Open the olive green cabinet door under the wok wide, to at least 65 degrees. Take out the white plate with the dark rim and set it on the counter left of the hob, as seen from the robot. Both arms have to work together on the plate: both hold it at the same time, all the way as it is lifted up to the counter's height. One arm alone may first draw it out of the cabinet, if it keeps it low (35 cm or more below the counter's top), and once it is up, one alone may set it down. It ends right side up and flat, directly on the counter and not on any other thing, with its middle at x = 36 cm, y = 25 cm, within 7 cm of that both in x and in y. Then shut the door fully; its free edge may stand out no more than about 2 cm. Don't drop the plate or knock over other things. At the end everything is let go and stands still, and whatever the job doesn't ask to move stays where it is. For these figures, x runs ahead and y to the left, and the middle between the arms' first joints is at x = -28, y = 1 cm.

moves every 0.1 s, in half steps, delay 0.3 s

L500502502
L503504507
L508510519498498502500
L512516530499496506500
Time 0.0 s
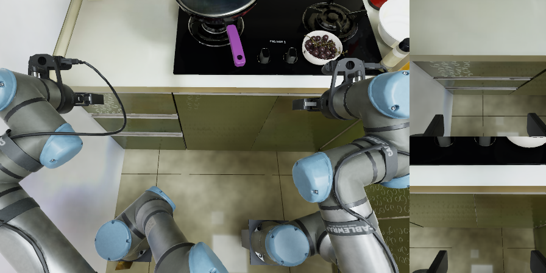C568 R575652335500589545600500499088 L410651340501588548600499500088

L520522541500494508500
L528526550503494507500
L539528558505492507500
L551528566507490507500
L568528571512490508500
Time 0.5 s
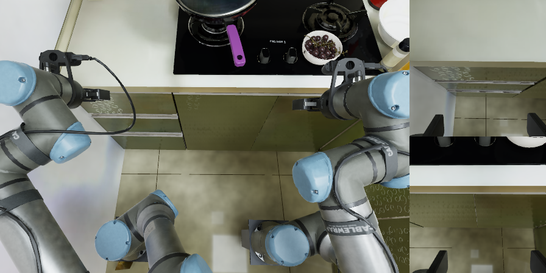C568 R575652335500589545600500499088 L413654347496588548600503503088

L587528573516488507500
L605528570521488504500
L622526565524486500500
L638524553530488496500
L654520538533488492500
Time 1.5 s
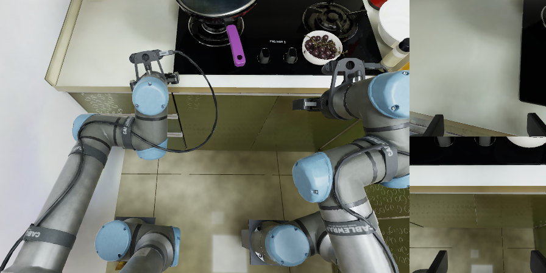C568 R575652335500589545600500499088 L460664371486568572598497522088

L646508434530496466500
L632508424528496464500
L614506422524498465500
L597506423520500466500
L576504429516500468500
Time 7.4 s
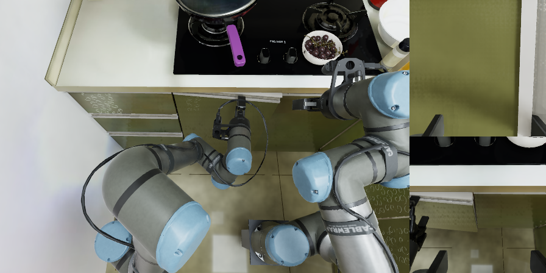C568 R575652335500589545600500499088 L531703367509544589505410544088

L495500472490510502500
L493500475492512501500
L491502473494512501500
L490502467492514501500
L490502467492512501500
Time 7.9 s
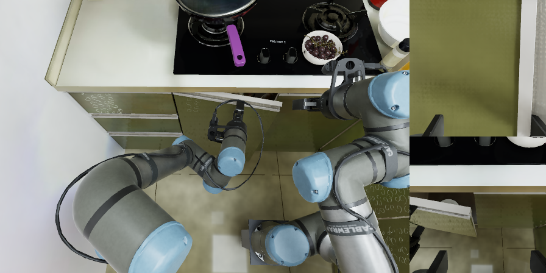C568 R575652335500589545600500499088 L529703360517553583510415552088

L490502469493514503500
L491502475496510503500
L489502476496512503500
L489500474498512500500
L486502470498514500500
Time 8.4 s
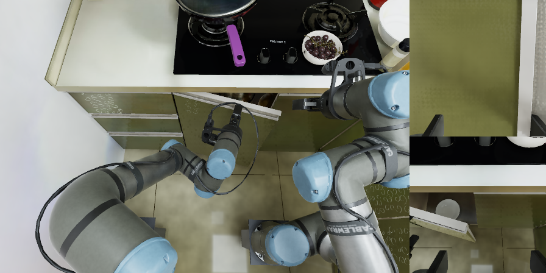C568 R575652335500589545600500499088 L527703353524557579517418554088

L486500470498514500500
L486500470498514500500
L487502474498512500500
L486478468500506500500
L482456459
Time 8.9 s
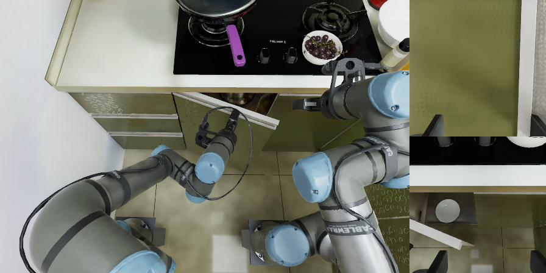C568 R575652335500589545600500499088 L524703346533558574523419554088

L486412468487496507460
L493390485474492513460
L500412500478494510460
L500464498491498504460
L500504500500500500460
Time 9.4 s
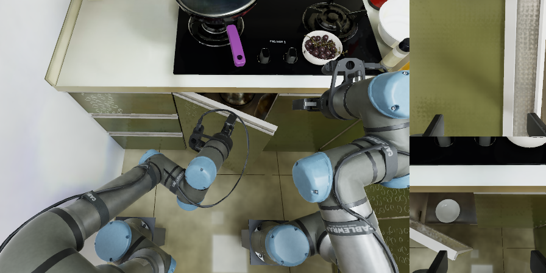C568 R575652335500589545600500499088 L521690340531565569526424560072

L500502500500500500460
L500502500500500500463
L500502500500500500478
L500500500500500500492
hold
